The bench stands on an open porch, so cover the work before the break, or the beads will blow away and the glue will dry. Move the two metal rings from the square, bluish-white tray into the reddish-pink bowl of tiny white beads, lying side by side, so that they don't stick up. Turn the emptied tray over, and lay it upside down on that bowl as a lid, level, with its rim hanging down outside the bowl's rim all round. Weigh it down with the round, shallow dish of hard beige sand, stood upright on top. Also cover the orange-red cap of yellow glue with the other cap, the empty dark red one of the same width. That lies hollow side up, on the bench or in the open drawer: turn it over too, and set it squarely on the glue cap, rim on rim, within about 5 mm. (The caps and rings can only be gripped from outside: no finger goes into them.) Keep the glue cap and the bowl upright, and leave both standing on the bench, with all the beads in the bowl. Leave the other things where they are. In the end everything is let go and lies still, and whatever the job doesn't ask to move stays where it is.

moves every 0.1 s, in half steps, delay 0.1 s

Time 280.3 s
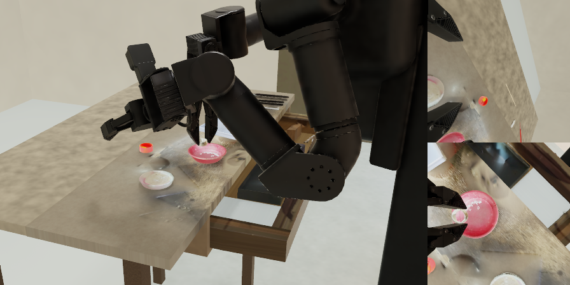C522 R493625553499600500411499454028e561546605 L450603513456558569584498554104e548594444

R506532495
R503522499
R503516499
R503508499501500498514
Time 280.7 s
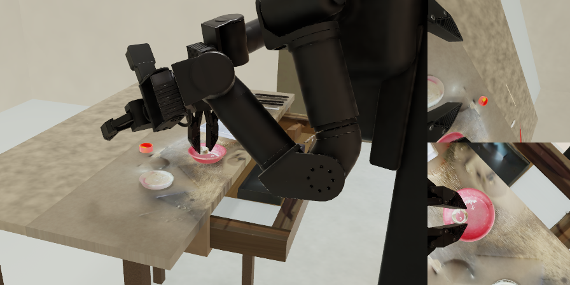C522 R494630553499600500411500454028e561548604 L450603513456558569584498554104e548594444

R503506499501500498508
R503504499
R503504499
R503504499
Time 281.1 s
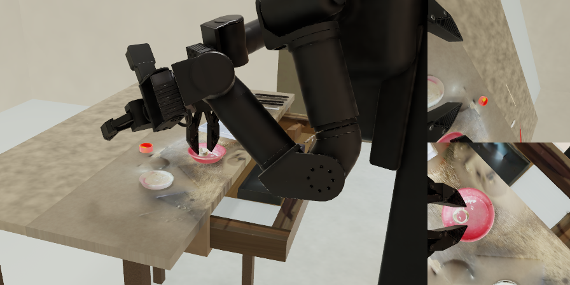C522 R494631553500600501411500454035e561548604 L450603513456558569584498554104e548594444

R503504499
R505470504
R507436511
R507442538499496504513
R517470560499494504513
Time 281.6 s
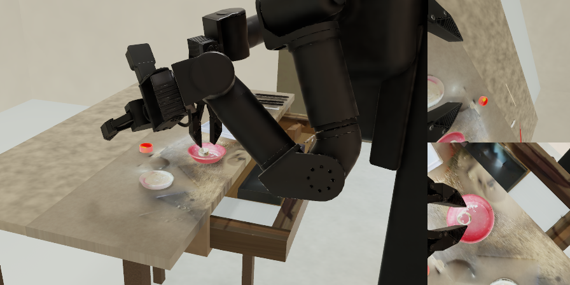C522 R496625554501600500412501453037e562546606 L450603513456558569584498554104e548594444

R527490569500496500510
R525494567499496502500
R525496567501496503500
R527496569502496501500
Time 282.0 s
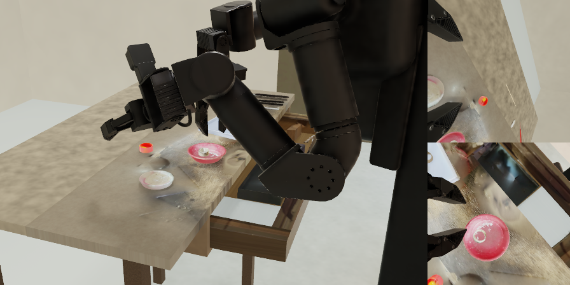C522 R501623565500600500414500449047e570543614 L450603513456558569584498554104e548594444

R527498567500494500500
R527498569
R527498569501496503500
R528498570501496503500
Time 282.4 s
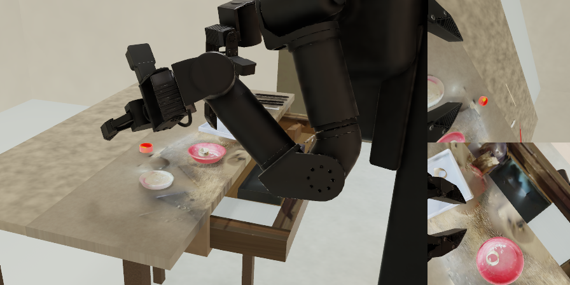C522 R507623580500600500416500445048e580541621 L450603513456558569584498554104e548594444

R529498568500496500500e548498519
R527498569500496500500e545500516
R525500562500498500500
R521500553500498500500
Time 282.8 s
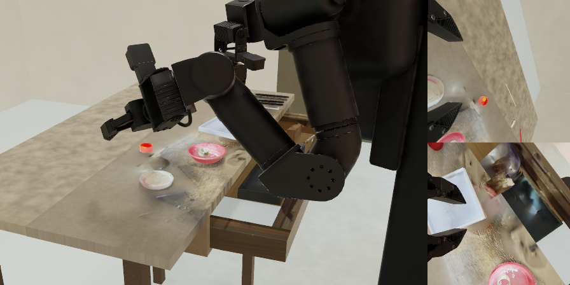C522 R513623593500600500419500441048e589539625 L450603513456558569584498554104e548594444

R516498543
R507496530
R505498525501498503500
R507498523
